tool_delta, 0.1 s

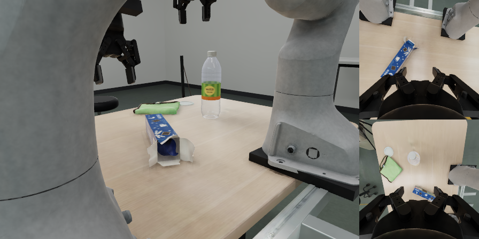R 41 -58 771, 3 100 1, 66 -1 -75, 85. L -144 79 574, 16 94 -29, -67 -11 -73, 76. Camera 256, 0 29 96, 100 1 0

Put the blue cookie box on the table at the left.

L501452527495507527501
